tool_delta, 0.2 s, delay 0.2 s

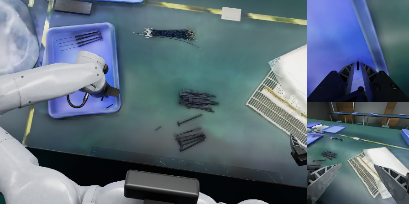R 436 898 106, -18 55 81, 97 -1 23, 81. L -178 1065 252, 0 100 -1, 95 0 -30, 16. Camera 1081, 0 98 21, 100 0 0

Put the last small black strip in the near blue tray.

L493531465500501512501
